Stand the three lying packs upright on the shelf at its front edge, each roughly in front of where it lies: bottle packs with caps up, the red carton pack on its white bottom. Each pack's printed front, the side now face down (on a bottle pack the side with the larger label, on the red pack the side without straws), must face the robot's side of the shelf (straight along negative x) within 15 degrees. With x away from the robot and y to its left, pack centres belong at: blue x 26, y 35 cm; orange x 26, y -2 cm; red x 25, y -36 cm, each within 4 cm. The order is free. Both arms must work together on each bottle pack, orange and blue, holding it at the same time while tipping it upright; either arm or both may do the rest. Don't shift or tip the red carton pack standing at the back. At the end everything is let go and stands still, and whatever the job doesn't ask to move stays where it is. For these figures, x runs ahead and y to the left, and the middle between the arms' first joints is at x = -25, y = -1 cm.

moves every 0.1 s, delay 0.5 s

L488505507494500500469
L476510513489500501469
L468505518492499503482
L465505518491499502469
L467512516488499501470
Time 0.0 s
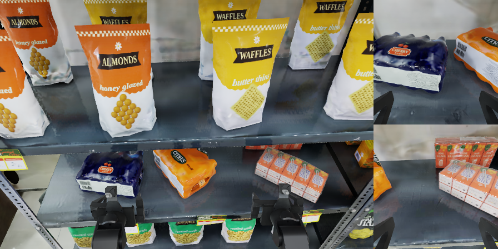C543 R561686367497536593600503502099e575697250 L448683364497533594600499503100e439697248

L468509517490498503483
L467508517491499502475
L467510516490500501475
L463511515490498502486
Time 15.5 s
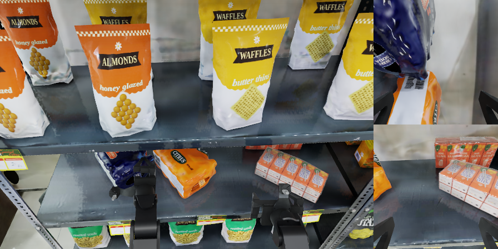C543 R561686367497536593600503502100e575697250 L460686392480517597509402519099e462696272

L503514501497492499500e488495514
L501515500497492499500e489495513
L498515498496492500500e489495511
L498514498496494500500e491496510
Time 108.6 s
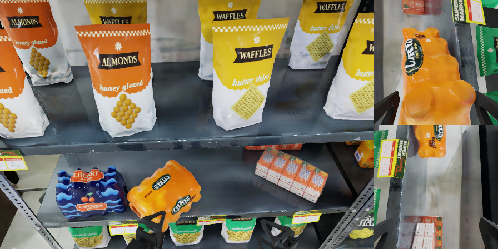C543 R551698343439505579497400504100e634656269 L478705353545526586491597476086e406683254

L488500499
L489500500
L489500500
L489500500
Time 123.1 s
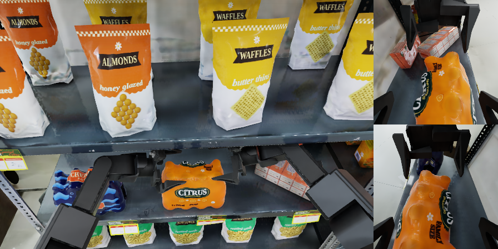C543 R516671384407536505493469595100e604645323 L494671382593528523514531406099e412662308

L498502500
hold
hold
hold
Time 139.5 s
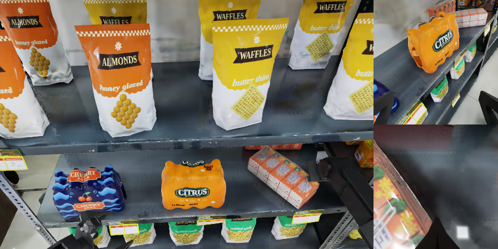C543 R608703398499586550600499504000e625651298 L454673334564535569568516429099e384659234

R459515484498498503500
R458515485497498502500
R456515485497498503500
R461515480497496503500
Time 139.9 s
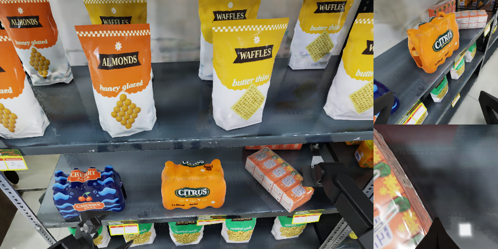C543 R603703393502587550600498500000e625654295 L454673334564535569568516429099e384659234

R467515475498495502500
R476515479497495501500
R482515479496496501500
R486515479496498501500
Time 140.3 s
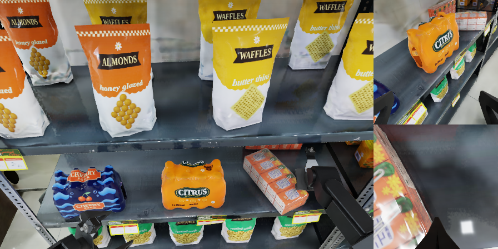C543 R597703389505586550600498494000e623659293 L454673334564535569568516429099e384659234

R486515477496497501500
R488515480496497500500
R488515484497498500500
R486515485496499501500
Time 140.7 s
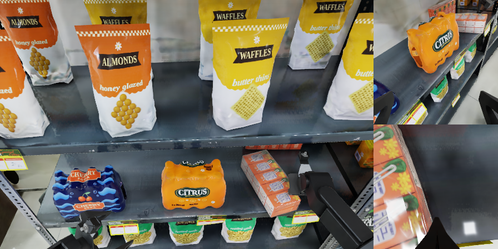C543 R591703385503586551600499495000e622661291 L454673334564535569568516429099e384659234

R484515485496499501500
R482515486496498500500
R480515487497498501500
R480515489497497502500
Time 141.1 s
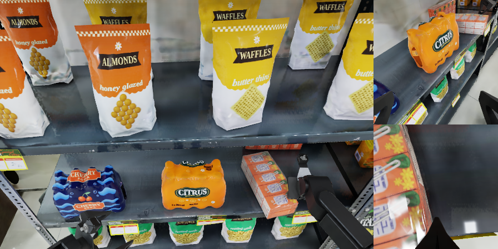C543 R589703381502586551600500496000e623662289 L454673334564535569568516429099e384659234

R480515489496496502500
R482515490496497501500
R482515490497497501500
R482515490497496502500
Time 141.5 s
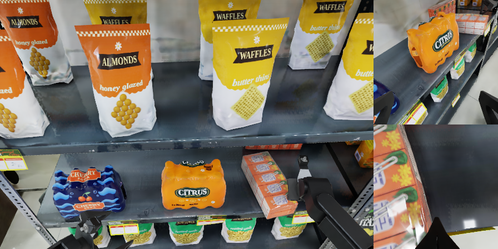C543 R589703380505586551600499493000e623662288 L454673334564535569568516429099e384659234

R482515490497496502500
R485514491496497501500
R488513492496498501500
R491512493497498501500
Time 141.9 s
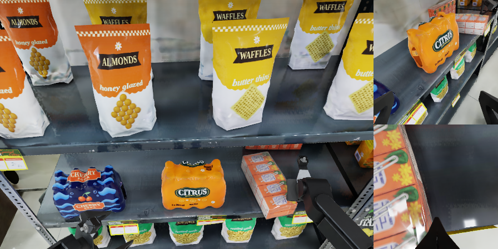C543 R588704379505586551600499492000e622663288 L454673334564535569568516429099e384659234

R493512494497499501500
R493512494497499501500
R493512494497499501500
R493512494497499501500
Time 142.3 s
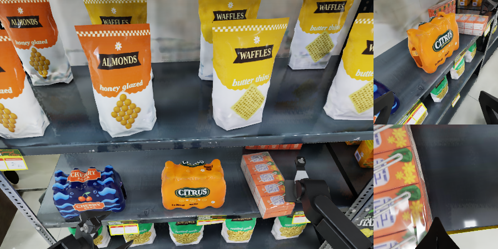C543 R586704379503586551600499494000e622663288 L454673334564535569568516429099e384659234

R493511494497499501500
R493511494497499501500
R493511494497499501500
R493511494497498500500
R493512494497499500500
R493512494497499501500
R493511494497498501500
R494512494497498501500
R494512494497499501500
R495512494497499501500
R495512494497499501500
R500492495499497500500
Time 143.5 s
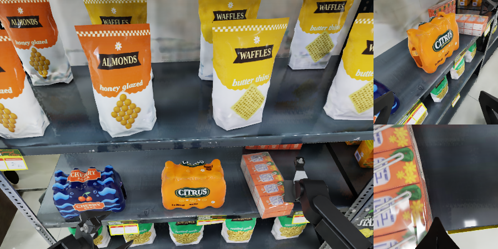C543 R585704379503586551600499494000e622663288 L454673334564535569568516429099e384659234

R505473495502494499500
R496466506506490498500
R489463521510488497500
R483473530508490498500
R480481533506493498500
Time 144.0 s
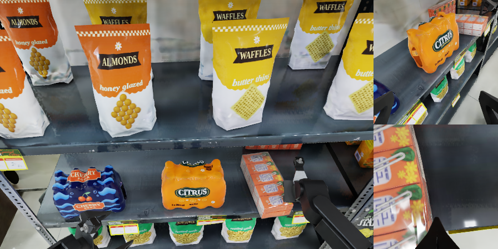C543 R585704378503586550600499496000e622663288 L454673334564535569568516429099e384659234

R482490531504494499500
R484493530503495498500
R488491532503496498500
R486489533503495498500
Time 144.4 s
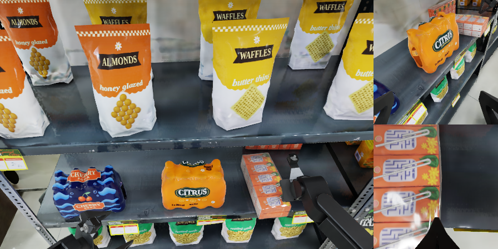C543 R578697379495585553599498513000e623660289 L454673334564535569568516429099e384659234

R486490533503495498500
R487491533503496498500e482497524
R489491531503497498500e483497522
R496491523503499500500
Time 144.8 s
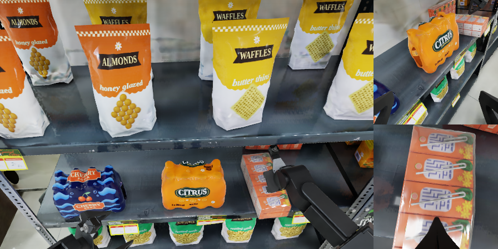C543 R566696387489583554597497526000e617661299 L454673334564535569568516429099e384659234

R503490521503500499500
R503490520503500499500
R501490521503500499500
R499489518503499499500
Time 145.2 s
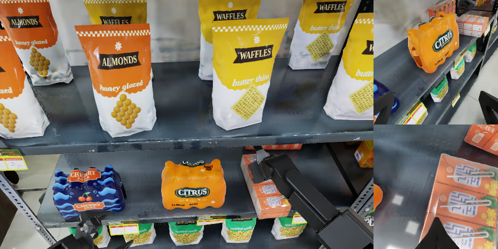C543 R554696396484583553593495537000e609660308 L454673334564535569568516429099e384659234

R503490516
R507490515503501499500
R506489515503500499500
R506489515
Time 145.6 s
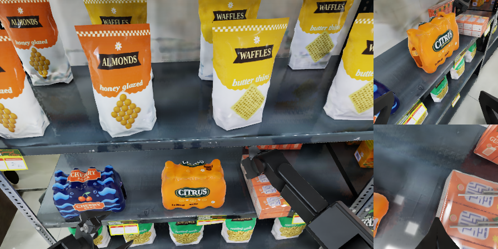C543 R550696401481583553591495541000e605660312 L454673334564535569568516429099e384659234

R505488516503501499500
R505489514
R508489512503502499500
R511489510502502500500
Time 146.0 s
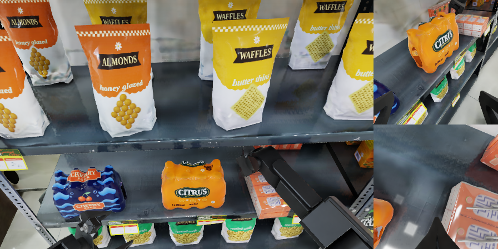C543 R546696403480583553589494544000e602659315 L454673334564535569568516429099e384659234

R512489510502502500500
R512489510503503499500
R512488510503503500500
R509490508
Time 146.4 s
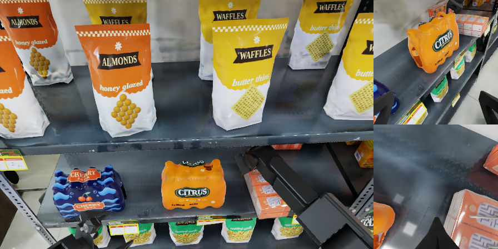C543 R544696405479583552589493546000e600658317 L454673334564535569568516429099e384659234

R507495504
R507497503
R505498502
R504498501
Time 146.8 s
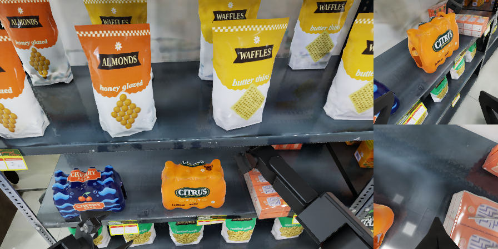C543 R544695406479582553589493546000e600658317 L454673334564535569568516429099e384659234

R502499501
hold
hold
hold
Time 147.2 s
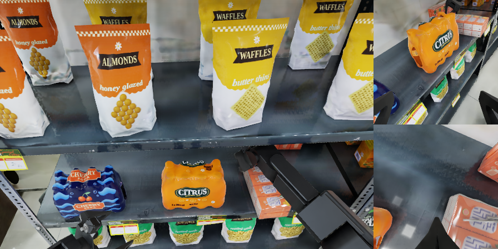C543 R545694407480582554589492545000e600657318 L454673334564535569568516429099e384659234

R501514503
R501528505
R501541501
R495546496497500499500
R498537492496499499500
R506524491496498499500
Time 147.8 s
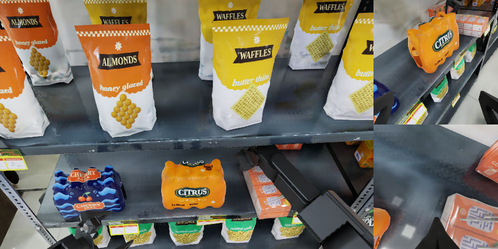C543 R546694408479581555589492545000e601657317 L454673334564535569568516429099e384659234

R513515495497500499500
R517514497497502498500
R522513499497505498500
R527513501497507498500
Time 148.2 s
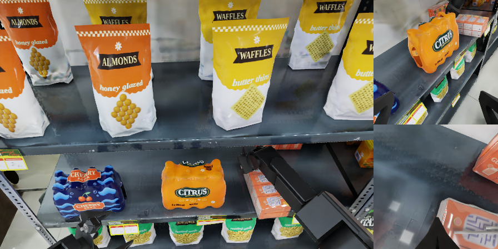C543 R548703412480579557590492543000e599659318 L454673334564535569568516429099e384659234

R531514501497510498500
R534514501497513498500
R534515499496516498500
R533515498496518498500
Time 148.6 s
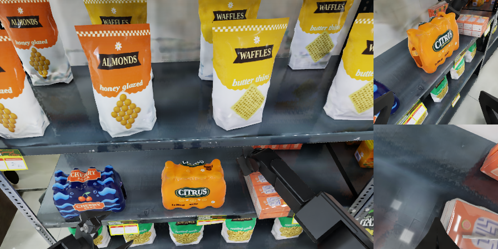C543 R548704412478579557589492545000e599659318 L454673334564535569568516429099e384659234

R529516496497518499500
R523517493497518500500
R518519491496518500500
R518519490496519500500
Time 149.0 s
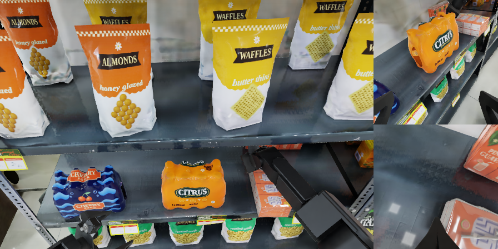C543 R555704415485579559594493534000e599659318 L454673334564535569568516429099e384659234

R519519490496519500500e486514497
R520520489495519500500
R520521488495520501500
R521520488496519499500
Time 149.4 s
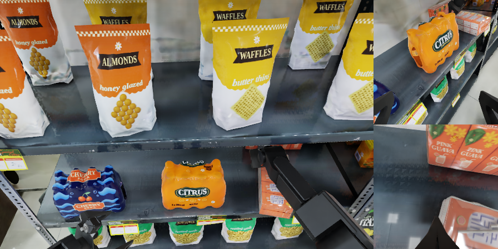C543 R565703417501579561599493508000e598660317 L454673334564535569568516429099e384659234

R522519487495519500500
R524519487495520500500
R526518486496520499500
R525518485496519499500
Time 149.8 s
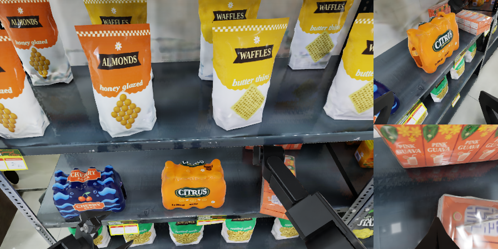C543 R571703417516579559598494482000e593663318 L454673334564535569568516429099e384659234

R516517487496511500500
R512513490496508500500
R512510490497509500500
R514510489497510500500
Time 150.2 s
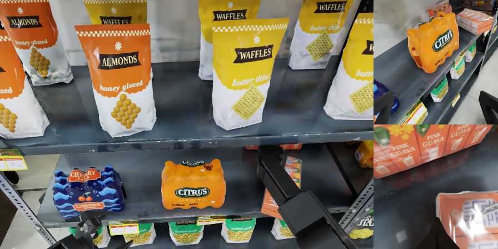C543 R578703415530580553590495457000e588663320 L454673334564535569568516429099e384659234

R512511490497506500500
R509511491498504499500
R510510490498505499500
R511511488497505500500
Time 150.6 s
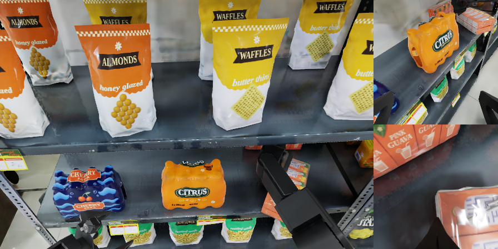C543 R583705413537580546582494443000e586663321 L454673334564535569568516429099e384659234

R511511488497505500500
R513511488497505499500
R511511489497504499500
R510511490497503499500
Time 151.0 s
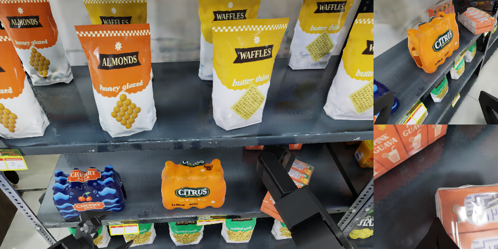C543 R586705412540581543578495437000e586663322 L454673334564535569568516429099e384659234

R509511491497502499500
R509511491497502499500
R509512491497502499500
R509512491497502499500
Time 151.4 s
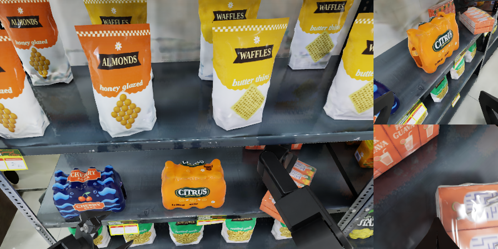C543 R588705411542581542575495434000e586663321 L454673334564535569568516429099e384659234

R509511491497502499500
R508511491497502499500
R508511491498502499500
R508511491498502500500
R508511491497502500500
R507511491497502499500
R507511491497501499500
R507511492
R507511492
R506511492
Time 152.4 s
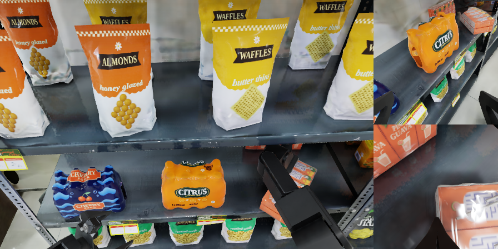C543 R588705411542581541575495434000e586663321 L454673334564535569568516429099e384659234

R506511492
R506511492
R506511492
R506511492
R506511492
R506511492
R500509497
R494507503
R494484501498501500514
R494460497499500501506
R495451485512500502515
R494452473523500505511
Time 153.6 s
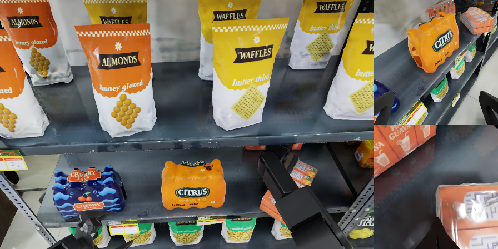C543 R588705411542581541575494434000e586662322 L454673334564535569568516429099e384659234

R479475457526497510528
R471490448528496512521
R468490446528496514531
R471485446529498515522e468558420
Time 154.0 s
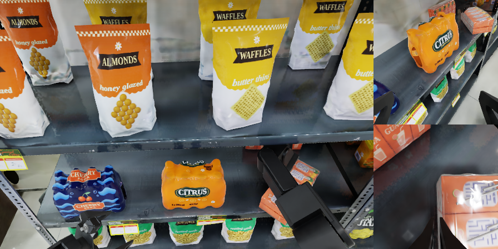C543 R589699408543583536571494430008e588662321 L454673334564535569568516429099e384659234

R471481448530499516531e452553417
R473486443529501518521
R481489444528501517529
R486491445528502518520
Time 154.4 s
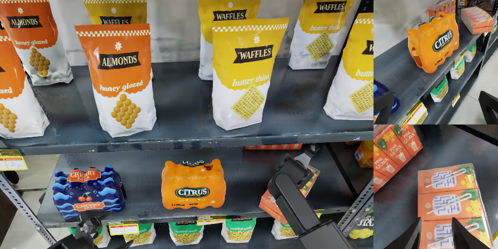C543 R589691390537570561568524431040e596676299 L454673334564535569568516429099e384659234

R492505457525502521516
R495519468521499524508
R503533482517498524500
R504544490515496525500
